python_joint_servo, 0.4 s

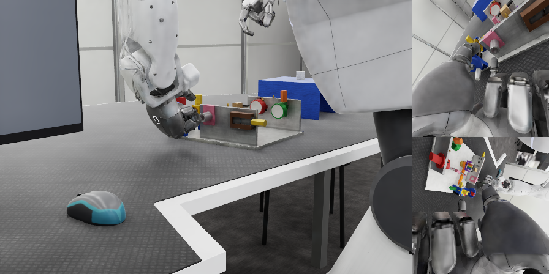R joints 130 -47 -50 77 -47 41 16, 460 -213 270, -51 41 -75, -85 -15 50, 39, tips -54 -72 197, -51 -120 197, -28 -79 94, -8 -80 88, 11 -86 81. L joints 113 -34 -77 96 48 17 2, 394 120 89, 9 -100 -2, -3 2 -100, 33, tips -50 78 191, -49 121 192, -26 85 90, -5 87 85, 13 92 75. Camera -397 926 251, 67 -72 -20, -73 -68 0
right.servo_j([2.274, -0.813, -0.881, 1.349, -0.818, 0.708, 0.276])
right.gripper.move(0.039)
right.move_thumb(-0.054, -0.072, 0.197)
right.move_index(-0.051, -0.120, 0.197)
right.move_middle(-0.028, -0.079, 0.094)
right.move_ring(-0.008, -0.080, 0.088)
right.move_little(0.011, -0.086, 0.081)
left.servo_j([1.973, -0.593, -1.351, 1.675, 0.845, 0.297, 0.031])
left.gripper.move(0.033)
left.move_thumb(-0.050, 0.078, 0.191)
left.move_index(-0.049, 0.121, 0.192)
left.move_middle(-0.026, 0.085, 0.090)
left.move_ring(-0.005, 0.087, 0.085)
left.move_little(0.013, 0.092, 0.075)

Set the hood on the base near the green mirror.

right.servo_j([2.277, -0.810, -0.886, 1.349, -0.815, 0.706, 0.279])
right.gripper.move(0.041)
right.move_thumb(-0.054, -0.073, 0.197)
left.servo_j([1.995, -0.599, -1.357, 1.691, 0.847, 0.293, 0.022])
left.gripper.move(0.036)
left.move_thumb(-0.050, 0.079, 0.191)
left.move_index(-0.049, 0.120, 0.192)
